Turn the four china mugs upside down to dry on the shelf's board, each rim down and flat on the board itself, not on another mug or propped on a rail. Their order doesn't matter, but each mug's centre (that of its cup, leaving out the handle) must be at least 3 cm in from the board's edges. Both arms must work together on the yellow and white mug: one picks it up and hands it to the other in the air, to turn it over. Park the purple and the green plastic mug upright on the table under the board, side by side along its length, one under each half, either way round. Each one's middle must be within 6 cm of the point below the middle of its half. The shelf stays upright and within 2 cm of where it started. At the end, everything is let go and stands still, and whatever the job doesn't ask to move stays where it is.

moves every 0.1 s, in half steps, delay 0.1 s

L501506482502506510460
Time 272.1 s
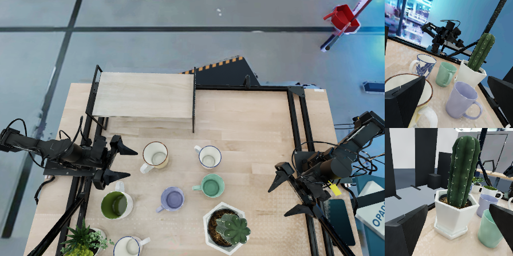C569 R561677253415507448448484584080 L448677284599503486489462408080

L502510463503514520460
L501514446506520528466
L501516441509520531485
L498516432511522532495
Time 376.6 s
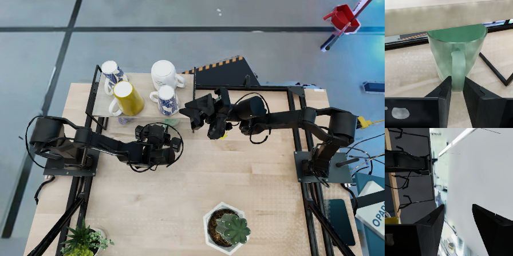C569 R489635315412455487545411502035 L468708332527543586595502470013

L502500518500490497490
L500500517500492500490
L500506511
L502510507500496500490
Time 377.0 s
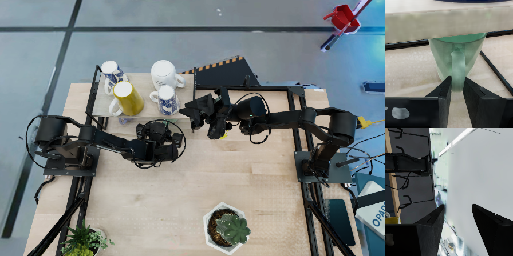C569 R489635315412455487545411502035 L468708335523543587597501474013

L500510506
L501508501
L500508500
L500508500
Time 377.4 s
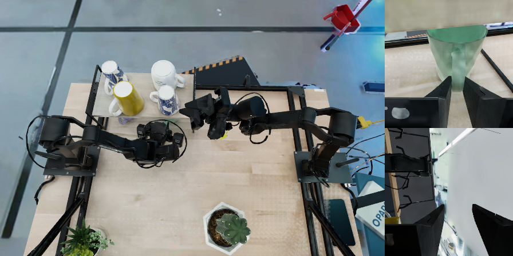C569 R489635315412455487545411502035 L469710335522543588597501475013

L500510500
L500510500
L500508500
hold
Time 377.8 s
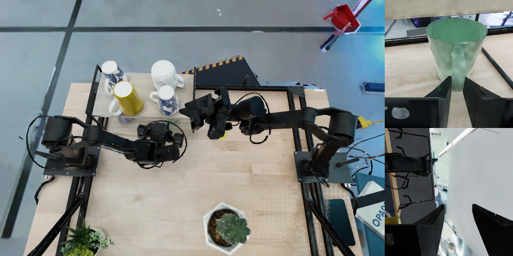C569 R489635315412455487545411502035 L469711335522542588597501476013

hold
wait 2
L499502501499500501526
L500502500500500500526
L501500499500500500521
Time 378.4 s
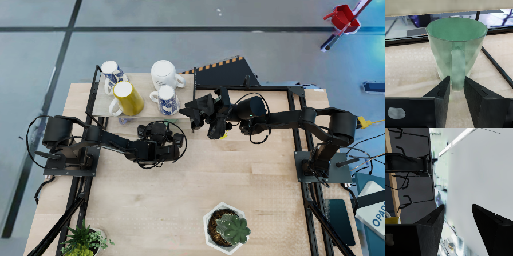C569 R489635315412455487545411502035 L468712336521543588597501476033

L500498500500500500505
hold
hold
hold
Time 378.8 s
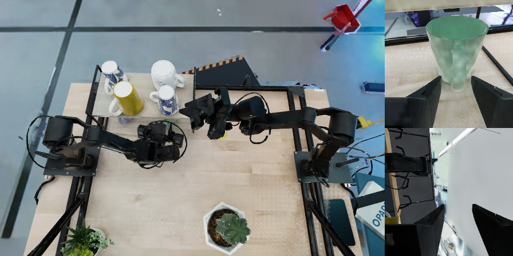C569 R489635315412455487545411502035 L468712336521543588597501476037

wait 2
L495500487
L492498476
L492496468
L492494468
L494496469
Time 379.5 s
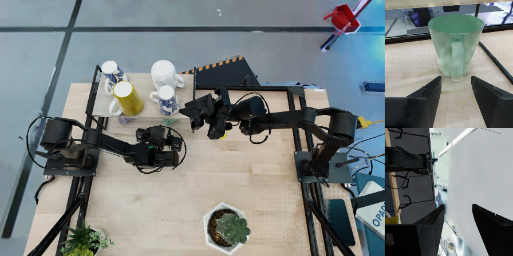C569 R489635315412455487545411502035 L467711330522543588597502475037

L492496470
L495496473
L495496479
L498498487
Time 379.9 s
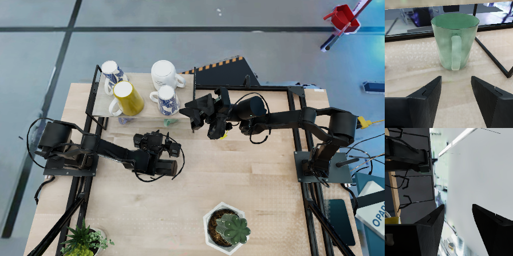C569 R489635315412455487545411502035 L466710325522543588597501475037

L497500489
L495500487
L498498490
L500498492
